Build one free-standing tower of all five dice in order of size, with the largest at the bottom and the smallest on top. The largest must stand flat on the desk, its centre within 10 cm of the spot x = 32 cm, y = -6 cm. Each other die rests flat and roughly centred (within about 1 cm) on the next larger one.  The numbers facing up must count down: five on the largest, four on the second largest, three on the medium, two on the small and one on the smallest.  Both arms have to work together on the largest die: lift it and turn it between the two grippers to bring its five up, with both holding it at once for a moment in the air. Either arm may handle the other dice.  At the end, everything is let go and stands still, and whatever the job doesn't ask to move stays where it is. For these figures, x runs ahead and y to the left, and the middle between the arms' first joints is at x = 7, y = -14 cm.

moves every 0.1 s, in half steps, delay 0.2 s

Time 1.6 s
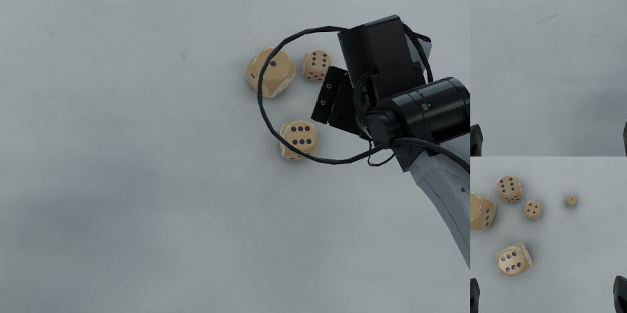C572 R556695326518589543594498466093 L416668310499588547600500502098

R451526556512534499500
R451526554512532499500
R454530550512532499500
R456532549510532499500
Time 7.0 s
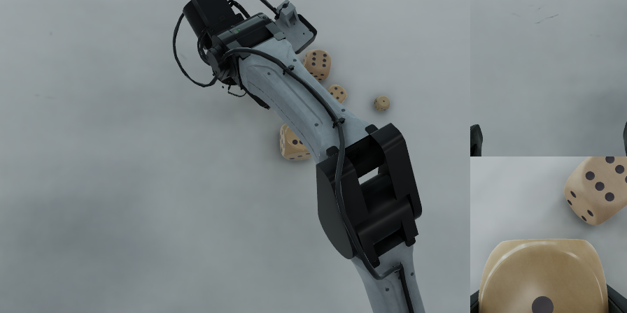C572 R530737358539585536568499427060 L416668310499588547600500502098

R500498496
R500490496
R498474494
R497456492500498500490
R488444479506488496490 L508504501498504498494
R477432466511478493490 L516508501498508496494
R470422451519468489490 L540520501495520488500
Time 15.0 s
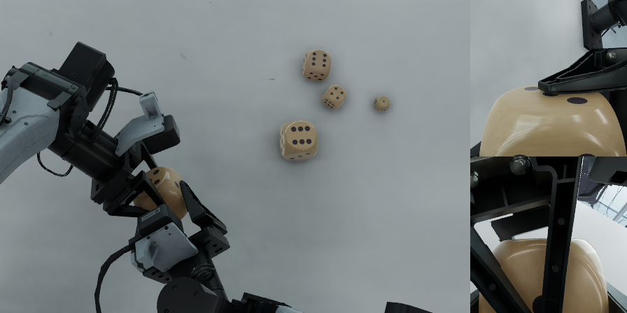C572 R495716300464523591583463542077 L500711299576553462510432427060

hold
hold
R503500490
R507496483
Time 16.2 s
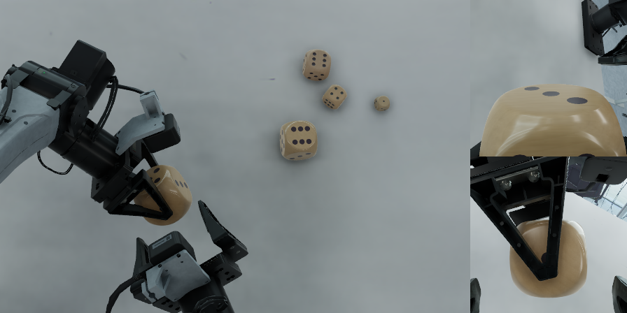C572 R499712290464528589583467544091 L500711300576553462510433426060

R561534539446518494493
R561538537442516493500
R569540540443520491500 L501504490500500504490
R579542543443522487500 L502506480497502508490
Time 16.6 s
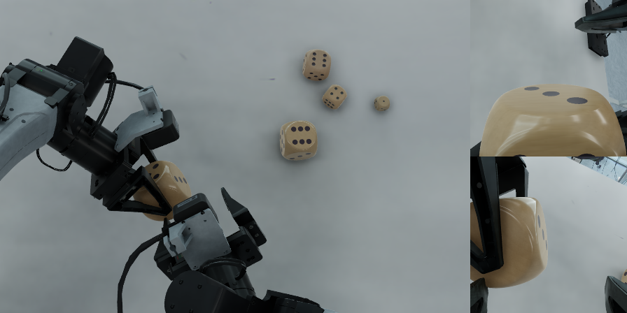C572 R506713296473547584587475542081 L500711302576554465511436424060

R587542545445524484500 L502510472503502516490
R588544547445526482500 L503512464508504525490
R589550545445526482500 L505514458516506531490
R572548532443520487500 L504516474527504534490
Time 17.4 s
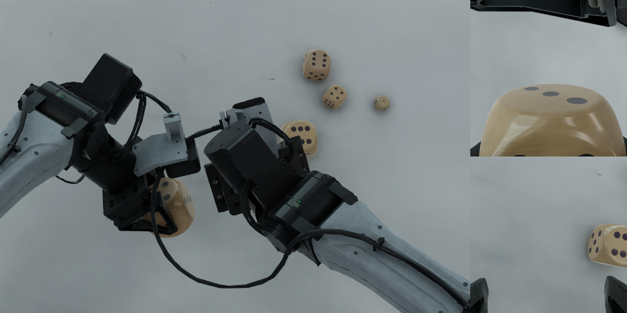C572 R524717314494584554595489528081 L502715295561574471516453414060

R552532508438510495500 L492536525547496540490
R550530506436510495500 L492534529551494540490
R550528502438508497500 L489530533549494536490
R546526496440508497500 L491526535546492532490
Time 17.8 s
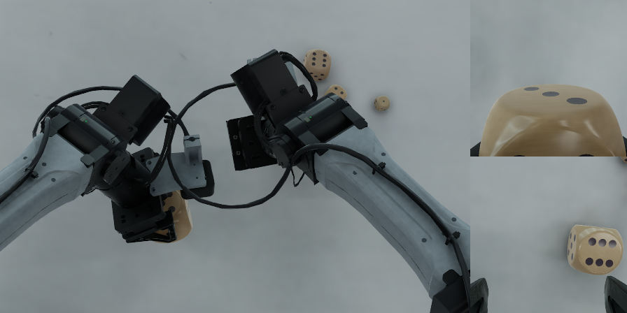C572 R531718323499595532598494519081 L502722294543589483520472406060

R539520483448504498500 L491520537538490523490
R530516478454502498500 L493520538531490515490
R524512474460502499500 L493520536523490508490
R522510478464502499500 L497518532520490504490
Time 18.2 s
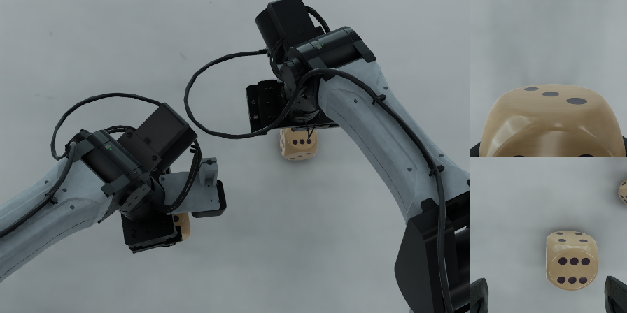C572 R537720330502599512599497512081 L501728293529596496520490403060

R524510478466502499500 L500516528518490501490
R522510478468502499500 L502516526516492501490
R516510475472500500500 L504514524516492501490
R514508475474500500500 L504516524514492499490
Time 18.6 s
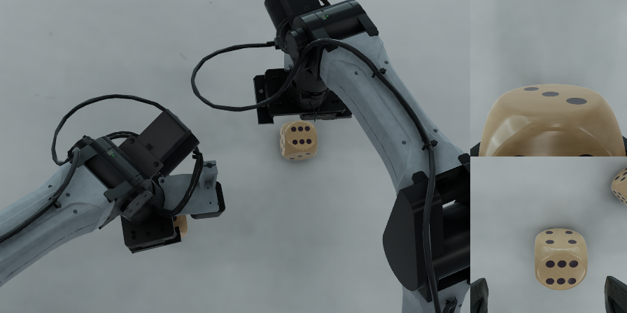C572 R540721332503600501600497509081 L500730294525597500521495402060

R514508475474500500500 L504520522512492499490
R516508479476500502500 L502524522512492499490
R514508477478500500500 L502520524512492499490
R510508473480500500500 L502516524510492499490
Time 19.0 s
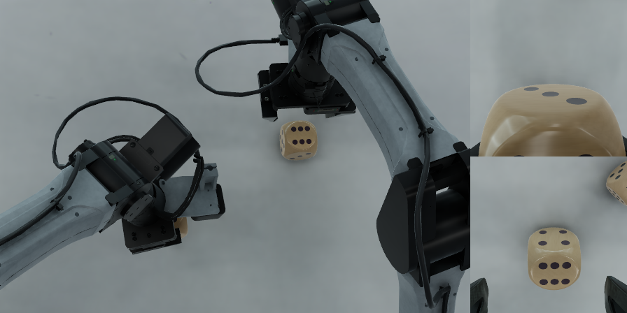C572 R541721333503600495600497508081 L500732295525597502521496402060

R504506472482498501500 L504512522510492501490
R502504474484498503500 L504512522510492501490
R502506476486498503500 L502512522510492501490
R504506476486498503500 L502512522510492501490
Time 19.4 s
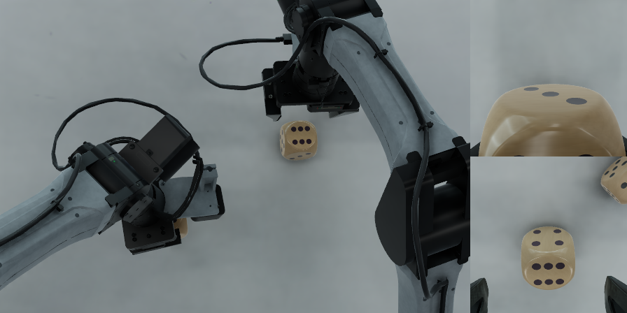C572 R542721333504600492600497507081 L500732295525597502521497402060

R504506480488498501500 L503512518508494501490
R503506484490498499500 L501512512506496500490
R503504490 L501510508
L500508502
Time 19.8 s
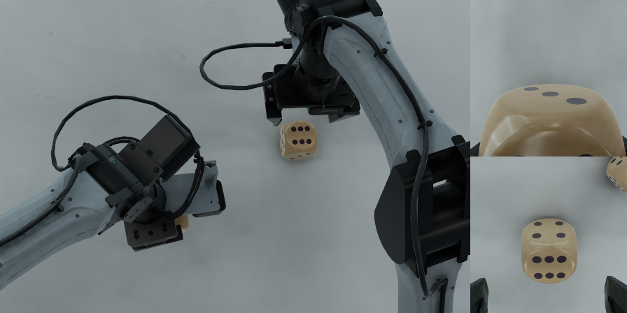C572 R543722331503599487600498508081 L501733297526596507524500403060

hold
hold
hold
hold
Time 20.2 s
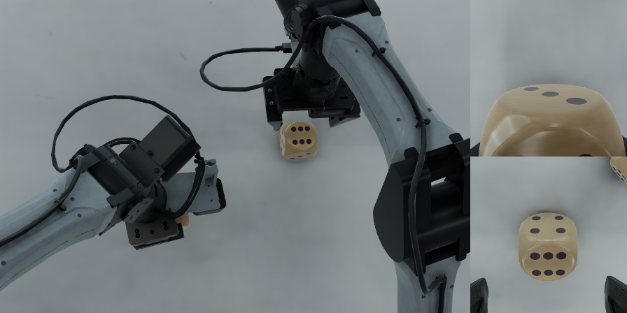C572 R543722330503599484600498508081 L501734298525596508525502403060

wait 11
R500514500 L500504500
R502530496 L500510500
R503548492 L500516500
R503558486 L500522502
R501554492 L504522504
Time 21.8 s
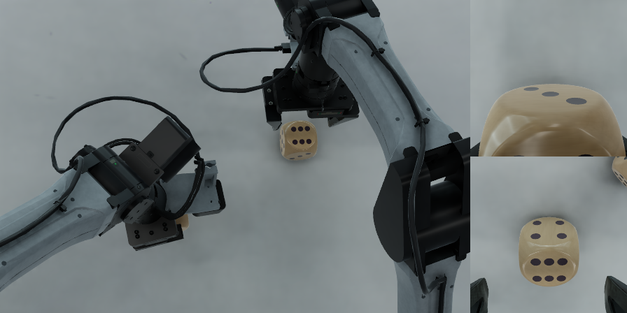C572 R543724330503599485600498508081 L500735298525597508524501403060

R498550496 L505520506
R498540498506502502500 L507516507
R498536498 L507512509
R498522500 L507508507
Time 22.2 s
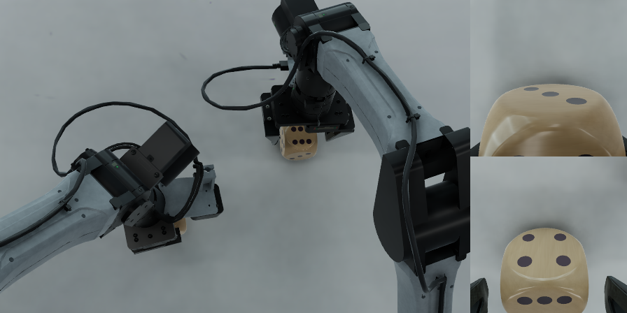C572 R544733328504598483600498508081 L500738297524597507524501403060

R498514500 L507506507
R498508498 L505504506
R501506492 L505504506
R501504490 L504504504500500498533
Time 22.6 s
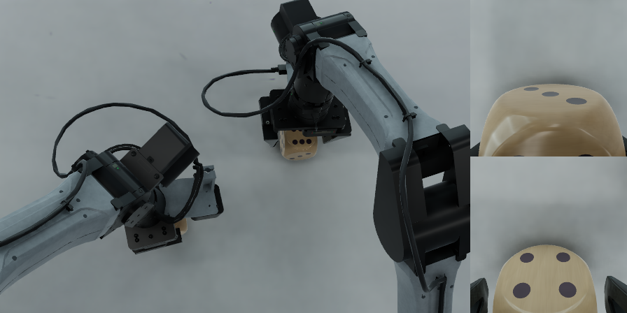C572 R543737329503599485600498508081 L500739297524597507524501403060

R501502490 L504504504500500498533
R501502490 L504504504500500498528
R501502490 L500504502
R501500492
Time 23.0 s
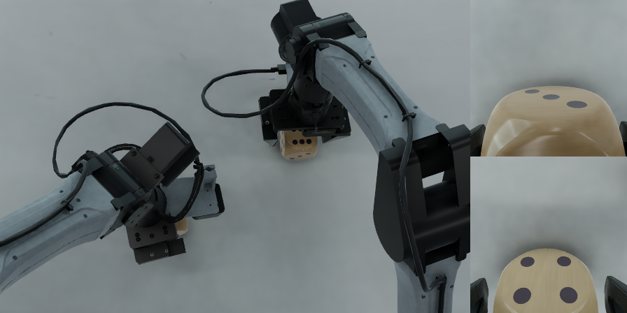C572 R543737329503599486600498508081 L501739298525596508524501403091

R500496496
R498492500
R498492500
R498492500
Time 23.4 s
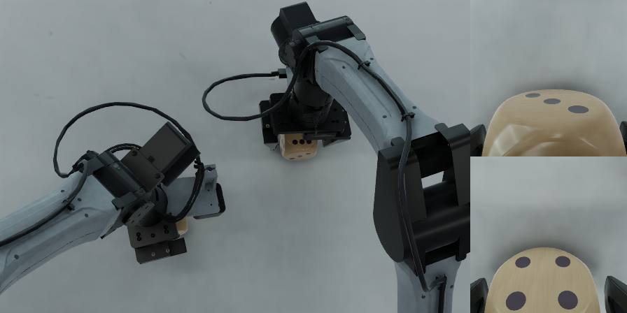C572 R544738328503599484600498508081 L501739298526596508524501403092

R500494500500500500460
R500498500500500500460
R500502500500500500460
R500502498500500500460
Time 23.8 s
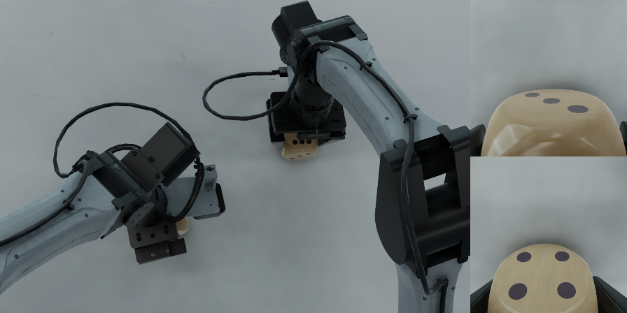C572 R544737328503599485600498507056 L501739298526596508524501403092

R500502500500500500460
R500502500498500500460
L498492500
L496482498
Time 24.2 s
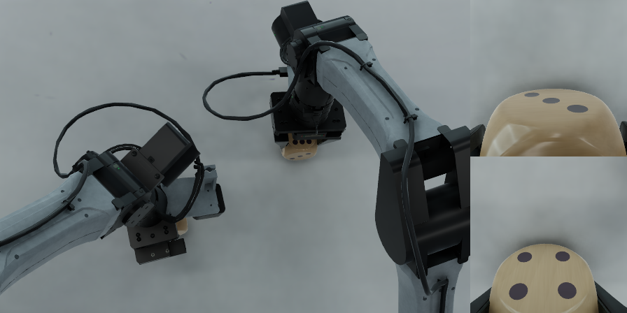C572 R544737328503599485600498507050 L501739298526596508524501403092

L490462497
L488442497
R500492500 L484416503
R500482500 L485394511505498492500
R496468502502498500490 L474384520501494486500
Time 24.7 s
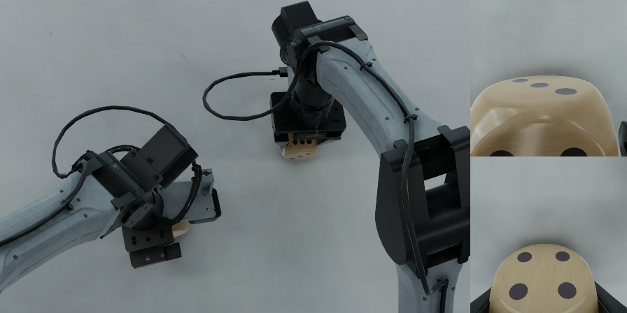C572 R544737328503599485600498507050 L498739295522597504524499403092

R492456501 L462390519495492484500
R476446504512492497490 L453410516488490481500
R457438509524486496490 L451426514486492479500
R435434509535480493490 L457434513486492475500
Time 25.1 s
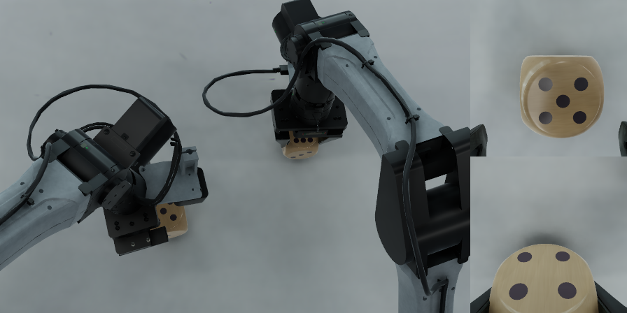C572 R543735328503599485600498508050 L494726299527596504528496404092

R427434514543478491490 L461436513488494471500
R426438522547480492490 L465432513493492467500
R432444527549482492490 L467430515495492465500
R435444529549486494490 L467428515497492464500
